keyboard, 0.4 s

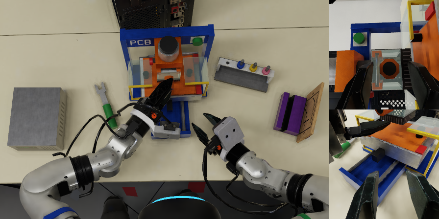R 84 844 217, -63 30 71, 75 3 66, 33. L 10 804 290, 59 1 81, -1 100 -1, 41. Camera 938, 0 96 28, 100 0 0

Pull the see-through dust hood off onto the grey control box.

R> f2 s1 z2
